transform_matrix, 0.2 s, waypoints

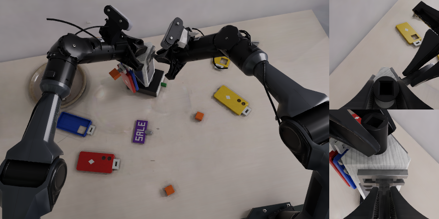R 521 -63 178, 42 67 -62, 85 -53 1, 11. L 543 -8 212, 38 -71 -59, -88 -47 1, 24. Camera 116 11 764, 37 -8 -92, -21 -98 0
right matrix: 0.323 0.850 0.417 0.521 0.528 -0.527 0.666 -0.063 0.786 0.005 -0.619 0.178; gripper: 0.011
left matrix: 0.287 -0.881 0.376 0.543 -0.518 -0.473 -0.713 -0.008 0.806 0.010 -0.592 0.212; gripper: 0.024

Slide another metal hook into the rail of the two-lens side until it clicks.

right matrix: 0.310 0.860 0.405 0.514 0.536 -0.510 0.673 -0.055 0.785 0.008 -0.619 0.178; gripper: 0.000
left gripper: 0.000
